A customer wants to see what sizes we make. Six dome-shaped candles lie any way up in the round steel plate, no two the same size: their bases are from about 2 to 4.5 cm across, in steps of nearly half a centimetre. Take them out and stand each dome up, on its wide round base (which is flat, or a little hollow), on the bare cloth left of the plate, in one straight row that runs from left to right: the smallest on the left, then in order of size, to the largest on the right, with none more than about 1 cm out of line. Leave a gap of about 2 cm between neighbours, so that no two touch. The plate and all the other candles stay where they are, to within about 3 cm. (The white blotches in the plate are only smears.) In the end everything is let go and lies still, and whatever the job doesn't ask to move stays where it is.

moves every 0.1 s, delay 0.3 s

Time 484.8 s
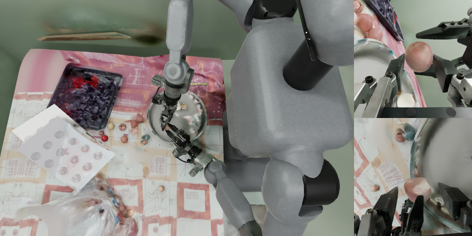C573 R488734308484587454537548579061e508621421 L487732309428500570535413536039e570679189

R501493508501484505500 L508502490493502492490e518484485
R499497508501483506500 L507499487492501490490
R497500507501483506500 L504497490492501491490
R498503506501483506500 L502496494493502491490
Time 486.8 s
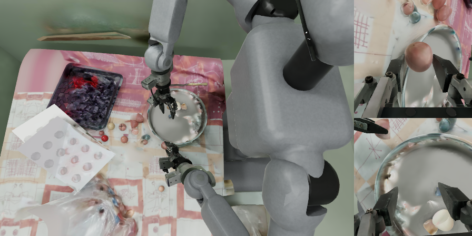C573 R490736321510588455423536552061e505606419 L486742287459573555490437577039e562659173

R498511511502482506500 L492505484492501491490
R498511510502483506500 L489505482491501492490
R499509508501482506500 L490505484492502492490
R499508508502482506500 L491505485492502491490
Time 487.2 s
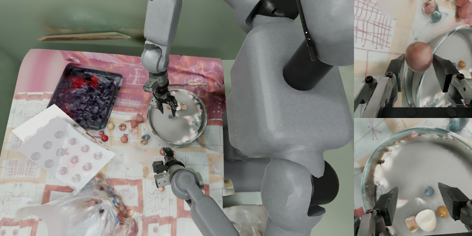C573 R490741324514590459409528530061e499603413 L484745279472584546483449584039e558660175

R499508508502482506500 L492505486491501491490
R499507506501482505500 L493505488491501491490
R499507506501482505500 L495506490491502491490
R498506506502482506500 L494506490491502491490
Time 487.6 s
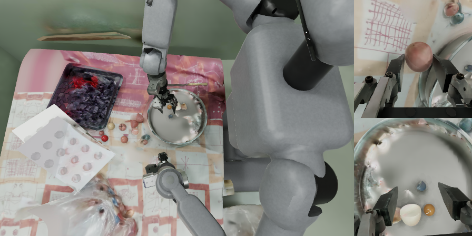C573 R490744327516592464402520506061e495601408 L482747273485592535479462590039e550663178

R499505505502482506500 L495506491492502491490e465494510
R499504504501482506500 L496509492491501491490e463491510
R499504504501482505500e494498490 L496512489490501491490
R499505504501483505500 L498515495492502491490
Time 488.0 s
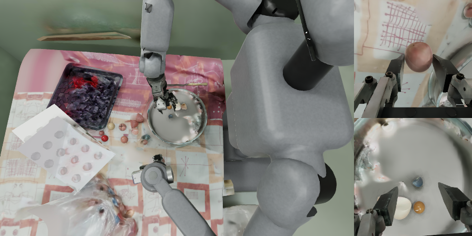C573 R490747329518594470403512479061e492600402 L481749269500597524477477594039e539667184

R498505501501485505500 L498516494493502493490e473494513
R501504501501490503500 L499512496495501495490e476488506
R501505501500492503500 L498509495496500497490
R500506501500493503500 L499508498497500498490
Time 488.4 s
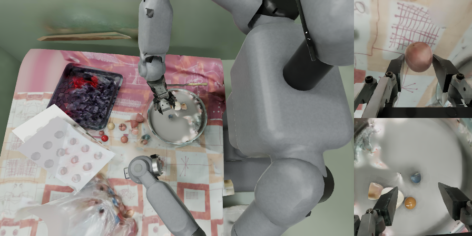C573 R490748330517595475411505456061e489599398 L480754267513598513477491597039e527666189

R502505500501495501500 L501508499e487490502
R502505500501495501500 L501507499499501498490e484486501
R501505500500495501500 L499506496498501498490
R501506500500495501500 L499507497497501499490
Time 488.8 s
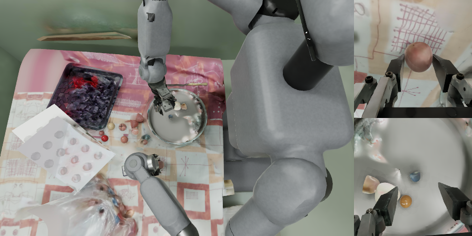C573 R490750330516596478416501446061e487598395 L480758267517598508476496597039e521663191

R501506501501495502500 L501507499
R501504501501497501500 L501504499499500499490e488489501
R501502501 L500502499e489488500
L498500496
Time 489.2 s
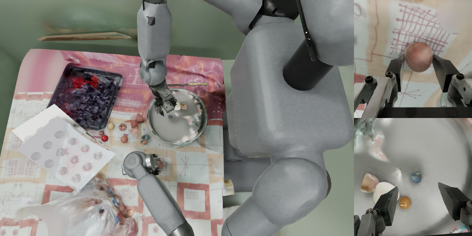C573 R490752330516597479420500440061e486599392 L480760266519598506477498597039e517660192

L499501498
hold
hold
hold
